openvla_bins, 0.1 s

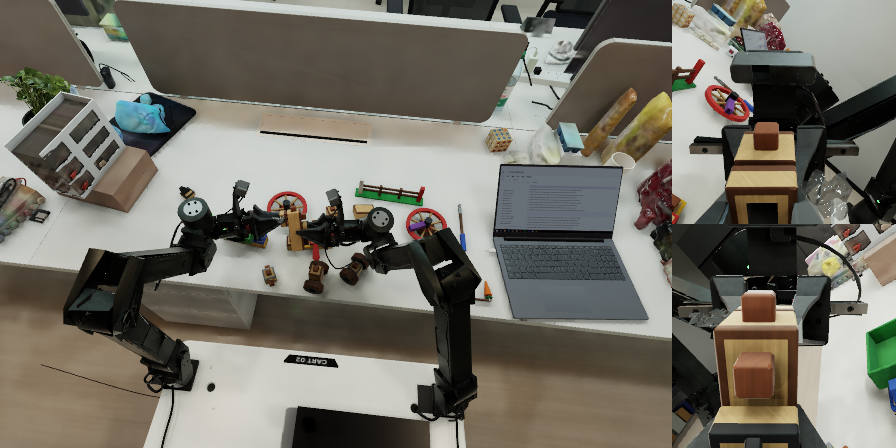R -84 16 840, -99 -1 -13, -12 -32 94, 31. L -130 -11 825, 99 -13 10, 14 33 -93, 30. Camera 888, 2 -52 -85

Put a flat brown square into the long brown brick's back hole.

128 129 128 128 128 127 0 129 128 128 128 128 129 0
